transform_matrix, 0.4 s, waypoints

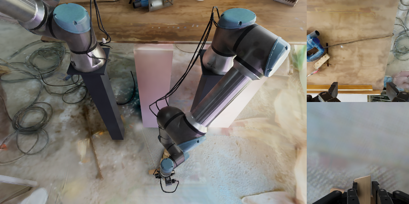R -321 -83 -806, 0 0 -100, -23 97 0, 29. L 375 350 406, 45 0 -89, 0 100 0, 88. Camera -616 -16 607, 55 2 -84, 3 -100 0
right matrix: -0.973 -0.231 0.002 -0.321 -0.231 0.973 0.001 -0.083 -0.002 0.001 -1.000 -0.806; gripper: 0.029
left matrix: -0.891 -0.002 0.454 0.375 0.000 1.000 0.004 0.350 -0.454 0.004 -0.891 0.406; gripper: 0.088

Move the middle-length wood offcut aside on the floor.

right matrix: -0.926 -0.378 0.008 -0.326 -0.378 0.925 -0.028 -0.086 0.003 -0.029 -1.000 -0.806; gripper: 0.000
